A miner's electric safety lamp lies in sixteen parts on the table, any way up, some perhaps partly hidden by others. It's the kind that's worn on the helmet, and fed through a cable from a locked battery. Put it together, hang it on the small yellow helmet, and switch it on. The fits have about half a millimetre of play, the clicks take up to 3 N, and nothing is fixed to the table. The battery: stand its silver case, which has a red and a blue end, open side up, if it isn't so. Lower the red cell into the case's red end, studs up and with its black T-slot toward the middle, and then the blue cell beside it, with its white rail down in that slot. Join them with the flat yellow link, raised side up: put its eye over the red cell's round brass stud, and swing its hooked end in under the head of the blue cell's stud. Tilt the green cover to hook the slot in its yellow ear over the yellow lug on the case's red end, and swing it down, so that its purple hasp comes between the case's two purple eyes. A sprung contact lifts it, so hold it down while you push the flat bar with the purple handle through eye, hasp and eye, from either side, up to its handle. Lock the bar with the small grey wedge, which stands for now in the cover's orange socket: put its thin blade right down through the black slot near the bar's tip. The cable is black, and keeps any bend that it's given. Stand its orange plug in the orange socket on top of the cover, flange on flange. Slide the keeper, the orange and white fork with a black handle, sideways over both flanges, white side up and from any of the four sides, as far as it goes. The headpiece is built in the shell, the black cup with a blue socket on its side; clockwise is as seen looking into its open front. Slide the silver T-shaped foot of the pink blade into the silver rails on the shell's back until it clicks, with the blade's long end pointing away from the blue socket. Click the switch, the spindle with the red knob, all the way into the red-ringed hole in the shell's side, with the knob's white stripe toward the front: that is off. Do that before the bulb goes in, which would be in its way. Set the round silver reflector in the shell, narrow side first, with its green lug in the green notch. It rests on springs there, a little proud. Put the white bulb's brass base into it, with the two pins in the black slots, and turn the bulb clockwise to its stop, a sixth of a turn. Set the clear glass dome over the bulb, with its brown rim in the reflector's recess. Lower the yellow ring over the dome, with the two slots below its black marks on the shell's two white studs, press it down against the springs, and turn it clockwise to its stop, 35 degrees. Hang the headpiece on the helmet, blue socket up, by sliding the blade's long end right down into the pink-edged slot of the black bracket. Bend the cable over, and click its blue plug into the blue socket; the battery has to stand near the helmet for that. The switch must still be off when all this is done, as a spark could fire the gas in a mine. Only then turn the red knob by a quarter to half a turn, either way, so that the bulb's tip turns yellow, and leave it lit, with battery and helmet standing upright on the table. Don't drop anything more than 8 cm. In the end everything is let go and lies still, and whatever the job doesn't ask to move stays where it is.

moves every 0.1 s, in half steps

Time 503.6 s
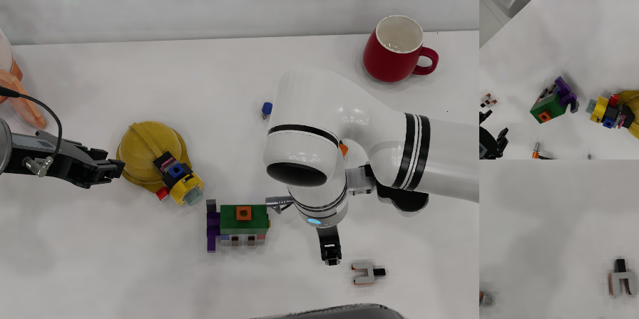C565 R529675302524597505505504400047e560591288 L463631310550582528425526561022e399586247

R531512462497498462500 L525490492504536498500
R533514461497498462500 L525492490504536498500
R533514461497498460500 L525492488504536498500
R516508475498498476500 L525492488504538498500
